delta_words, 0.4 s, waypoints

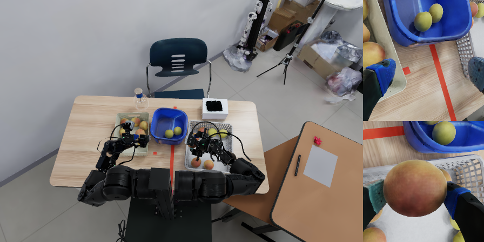R 80 1075 481, -46 77 44, 27 -35 90, 52. L -171 1031 491, 54 63 55, 84 -46 -29, 75. Camera 1231, 2 87 49, 100 -2 0

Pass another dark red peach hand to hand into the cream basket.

R left 111 up 17 near 1 tipaway 11 ccw 12 tipleft 18 close 6 L right 64 near 29 tipnear 5 cw 12 tipright 17 close 1
